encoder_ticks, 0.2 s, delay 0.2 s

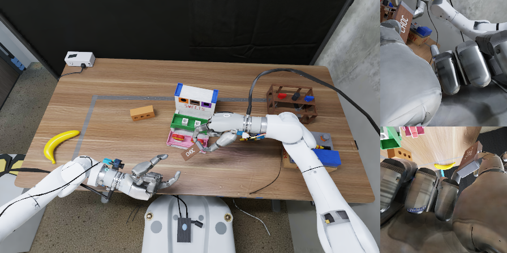R joints -35 -39 -23 -85 3 48 53, 426 -38 199, -32 52 -79, -71 -69 -17, 29, tips -63 -145 230, -61 -185 230, -28 -145 132, -7 -147 129, 13 -153 122. L joints 41 71 52 -101 153 54 53, 357 65 194, 56 -76 33, -77 -63 -13, 56, tips -73 136 220, -75 206 220, -33 152 123, -12 153 120, 8 159 113. Camera 157 1 848, 46 0 -89, 1 -100 0
1649,1602,1785,1075,2079,2596,2650,29,-63,-145,230,-61,-185,230,-28,-145,132,-7,-147,129,13,-153,122,2509,2858,2637,896,3791,2666,2648,56,-73,136,220,-75,206,220,-33,152,123,-12,153,120,8,159,113

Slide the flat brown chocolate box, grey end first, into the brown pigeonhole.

1649,1602,1785,1075,2079,2596,2650,16,-63,-145,229,-61,-185,230,-28,-145,132,-7,-147,129,13,-153,122,2457,2707,2659,1073,3860,2736,2704,49,-72,138,219,-73,202,220,-33,152,123,-12,153,120,8,159,113
